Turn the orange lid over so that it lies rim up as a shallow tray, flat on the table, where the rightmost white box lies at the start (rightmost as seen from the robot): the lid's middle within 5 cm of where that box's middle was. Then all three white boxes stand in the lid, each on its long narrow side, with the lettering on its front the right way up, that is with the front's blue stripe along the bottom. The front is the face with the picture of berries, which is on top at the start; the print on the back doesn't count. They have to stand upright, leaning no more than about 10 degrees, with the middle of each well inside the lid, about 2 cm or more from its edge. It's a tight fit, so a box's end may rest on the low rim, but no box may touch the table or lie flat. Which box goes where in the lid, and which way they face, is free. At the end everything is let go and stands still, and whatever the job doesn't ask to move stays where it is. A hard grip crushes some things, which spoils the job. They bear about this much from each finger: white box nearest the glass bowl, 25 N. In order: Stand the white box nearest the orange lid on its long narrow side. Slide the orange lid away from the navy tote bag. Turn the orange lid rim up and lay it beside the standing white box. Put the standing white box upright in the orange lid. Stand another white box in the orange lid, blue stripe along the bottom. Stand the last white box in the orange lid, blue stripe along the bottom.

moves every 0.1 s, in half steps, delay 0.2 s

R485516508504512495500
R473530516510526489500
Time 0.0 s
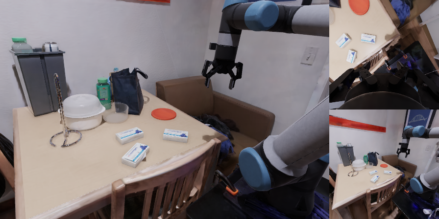C525 R557556428499600499600501500085

R446562530516550479500
R431580538522564473500
R414600546526578468500
R414602548527580466500
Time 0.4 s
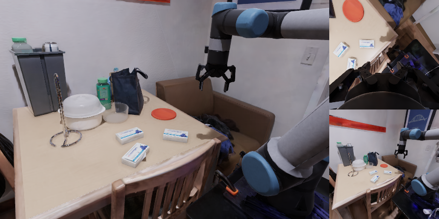C525 R551563432508600506598494480085

R411604549528582464500
R411602549528582464500
R409602548528582464500
R411602549528582464500
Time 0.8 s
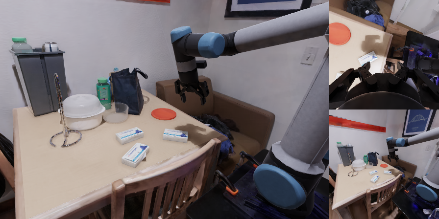C525 R536580441533593512573483434085

R410602546528582464500
R412602547530584465500
R416598542527578466500
R421596540526574468500
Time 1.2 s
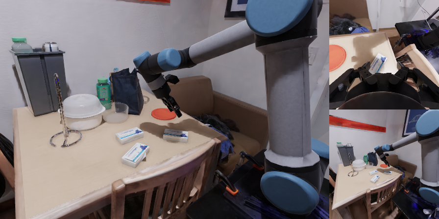C525 R519598450558582504526486405085

R456578523516548479500
R484564510510526489500
R507532499502506496500
R503516499
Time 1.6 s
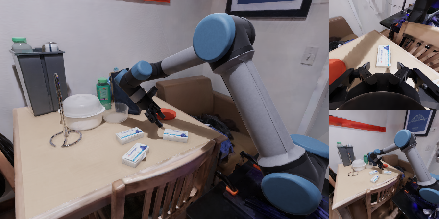C525 R507613456569571490486499401085

R504504497
R503504499
R503504499
R503504499
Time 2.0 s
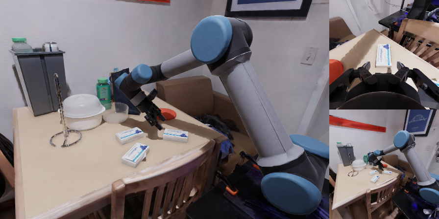C525 R508616456570571489484501401085

R501502498
R501502498
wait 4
R514514498
R529528496
R545544493
R549548494
R542538495
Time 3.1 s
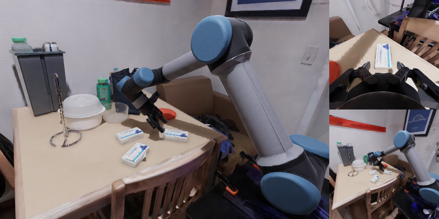C525 R511620455570570489484500401085

R529526498
R513508500499500502474
R506500501499500502474
R499492502499500502475
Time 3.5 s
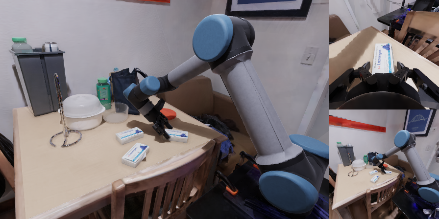C525 R518628454570570488484500401085

R499492502502500501490
R499492502
R499494502
R499496502
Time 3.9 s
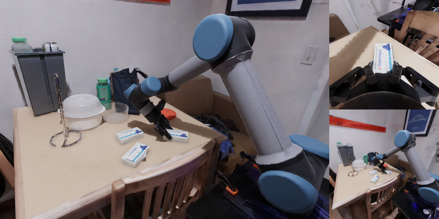C525 R518628454570570488483499401059

hold
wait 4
R499478502
R499458502499500502500
R489434508503500517500
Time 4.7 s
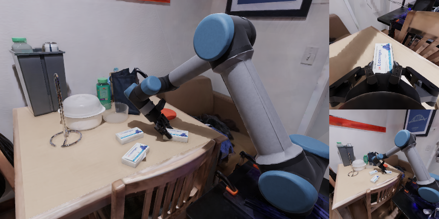C525 R518627454570571488484500401059

R481428513507502532500
R464434525515506558500
R454448532519508573500
R447462537523508584500
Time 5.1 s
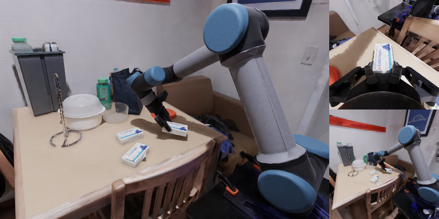C525 R516616456560579490483501401059

R445464536523508584500
R447472537522508585500
R446474539522508585500
R446484539522508585500
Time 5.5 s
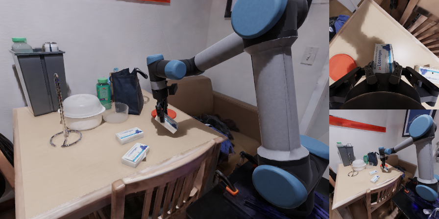C525 R508610462520598499477504403059

R447488537522508585500
R451494534521506583500
R451494534520506580500
R465514523514506555500
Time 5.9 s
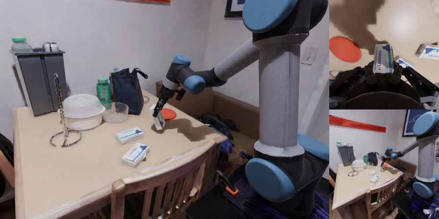C525 R498606469467593513470503405059

R478532514508504535500
R494542504501502512500
R497540501
R501526498
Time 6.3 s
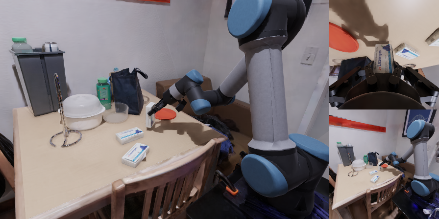C525 R491607474434571524466501406059

R501516498
R501508498
R501508498
R500504500
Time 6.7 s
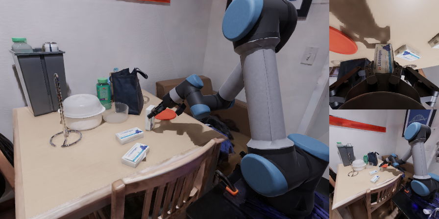C525 R490610474434571524466501406059

hold
hold
hold
R500500500500500500526
R500500500500500500526
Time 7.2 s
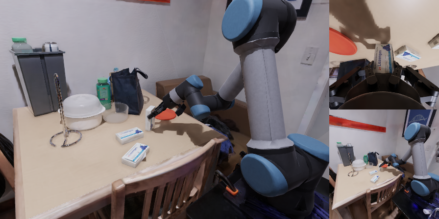C525 R491611474434571524466500406059

R513482495500500500525
R526464492500500500513
R541438497494502499500
R546424506487504499500
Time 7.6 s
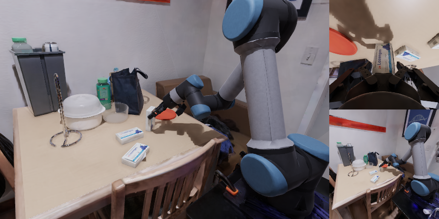C525 R492610473434571524466500406084

R542448557461516493500
R531480603437526488500
R523514639419532484500
R524522637418532486500
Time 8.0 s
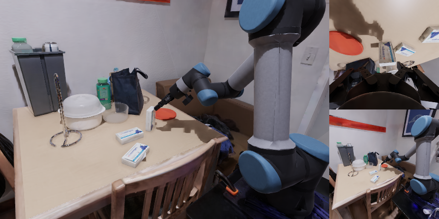C525 R499600478437576516461487409085

R522542636421532485500
R523552635421532485500
R506564605435526487500
R491566575447520491500
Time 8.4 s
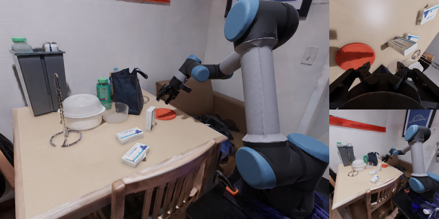C525 R503605503445583487441451436085

R476558528471512495500
R471546504486506498500
R478524490
R489510495
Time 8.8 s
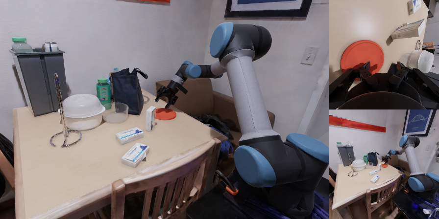C525 R502616515447579469432438460085

hold
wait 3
R478506499
R459512498
R462522500
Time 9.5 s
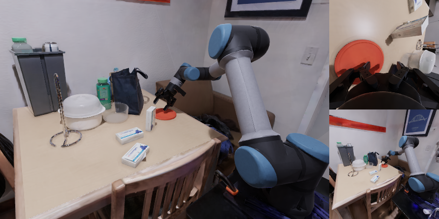C525 R500618514447579469432438461085

R482528500
R497526501
R500522500
R503516499
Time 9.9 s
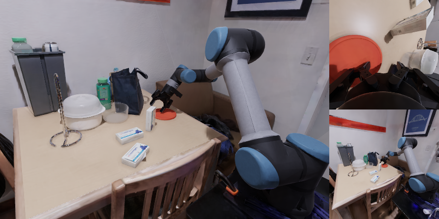C525 R495622514447579469432438461085

R505518498
R521514499
R536510499
R568504501
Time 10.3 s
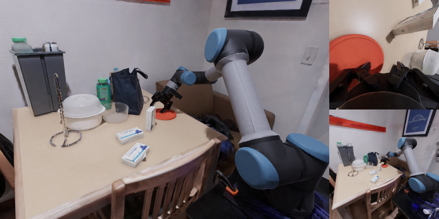C525 R495624514447579469432438460085

R588500501
R608498500
R611498499
R611496499
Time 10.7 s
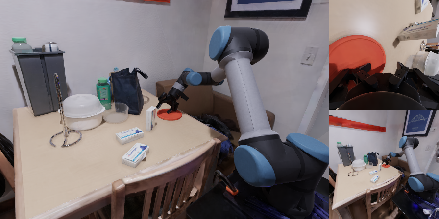C525 R505626514447579469432438461085

R607496502
R586496501
R565496502
R533496500
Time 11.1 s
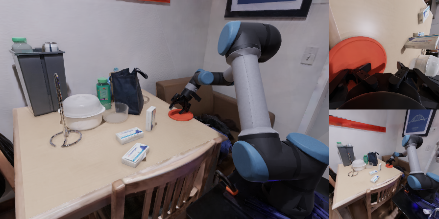C525 R524626514447579469432438461085

R515496501
R503496499
hold
hold
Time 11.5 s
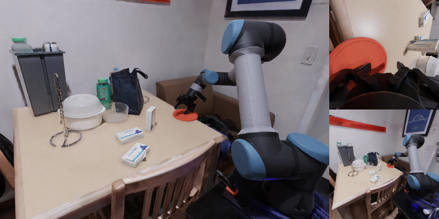C525 R532626514447579469432438461085

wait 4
R504476502
R505452503498500504500
R539428520490502522460
R571424538479502541460
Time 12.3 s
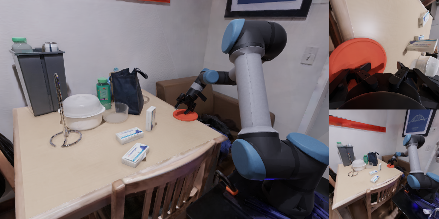C525 R532623514447579469432438461085

R614446562468506563460
R631474570464506572473
R636510573463508573488
R627526568465506570500
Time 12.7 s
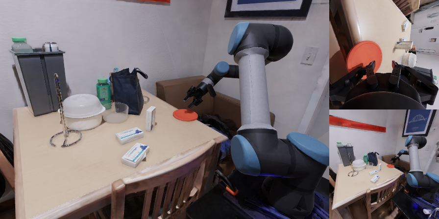C525 R546611520428556460451417472049

R595572551470506554500
R567606536478504543500
R526608515485504528500
R508584506489502524500
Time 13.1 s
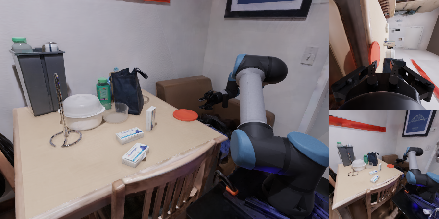C525 R566615531412517456485402491042

R496544498491502514500
R498522499497500507500
R498506499
R497506501
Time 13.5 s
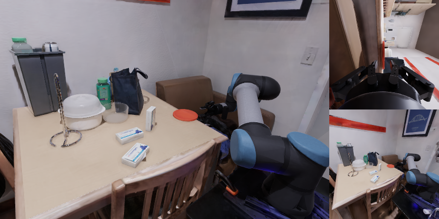C525 R569630532410500456500400500042

R497508501
R498506499
R498506499
hold
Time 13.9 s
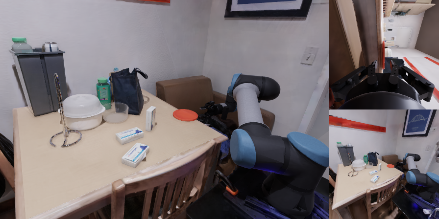C525 R569630532410500456501400500042

hold
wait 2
R484498492
R469496486
R449494476
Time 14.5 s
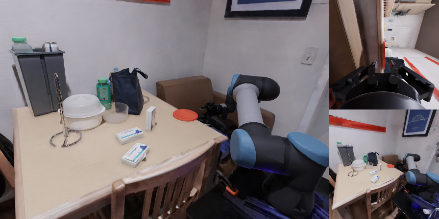C525 R569631532410499456501400500042

R444492474
R451494477
R465494486
R485494495501500498460
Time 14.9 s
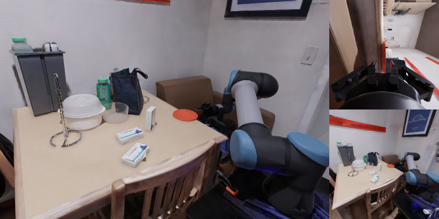C525 R561631528410499456501400500042

R494492499501500498460
R500492500501500498460
R500492500500500500473
R500492500500500500488
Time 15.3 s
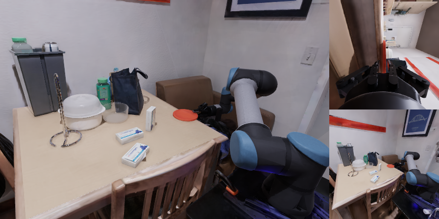C525 R557631527410500456500400501019

R501494503500500500490
R502496501503500499490
R500498500502500501490
hold
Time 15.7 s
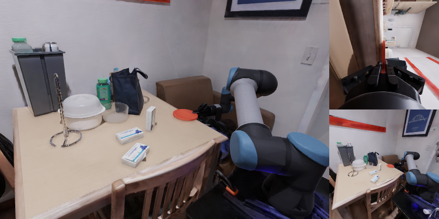C525 R557630527410500456500400500010

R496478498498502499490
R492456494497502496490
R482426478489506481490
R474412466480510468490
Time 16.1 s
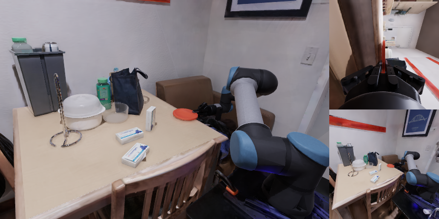C525 R557628526410500457500400500010

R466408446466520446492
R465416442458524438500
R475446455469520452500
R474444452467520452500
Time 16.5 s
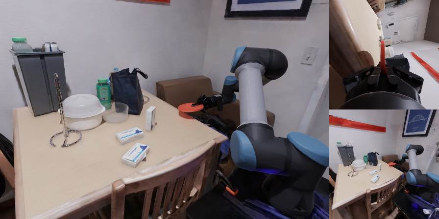C525 R552614520408514463478404516004

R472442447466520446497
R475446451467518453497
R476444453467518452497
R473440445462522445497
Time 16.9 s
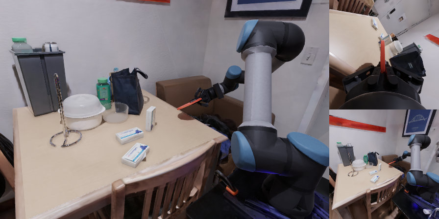C525 R548604510412537469453422540004

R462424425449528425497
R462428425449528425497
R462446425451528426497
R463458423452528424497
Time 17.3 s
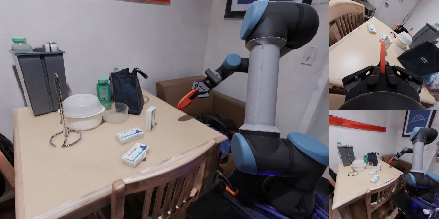C525 R543593500426559468437457564004

R463482423451528426497
R462494425451528426497
R462516425451528426497
R462530425449528425497
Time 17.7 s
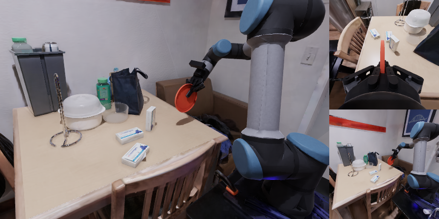C525 R536586486452576457442510581004

R461548422449528425497
R461554422449528425497
R465556428454526432497
R468552436460522439497
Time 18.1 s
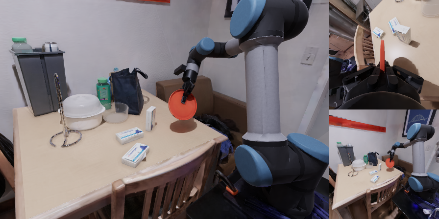C525 R529592472479576438472556578004

R480556462476514462497
R489560481487506481497
R499554497
R499544497
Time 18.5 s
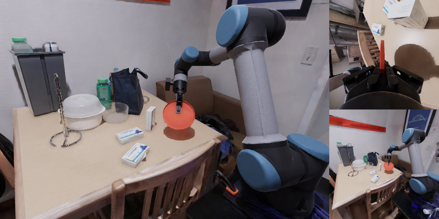C525 R524601462494565424503576565004

R499524497
R499514497
R501504498
R501504498
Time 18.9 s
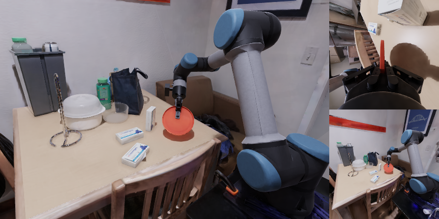C525 R524607462495565424504576565004

hold
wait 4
R500514487
R498526472
R497538459
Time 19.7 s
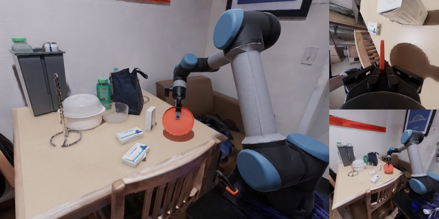C525 R524608462495564424504577564004

R495536458
R496528465
R496518476
R498504490
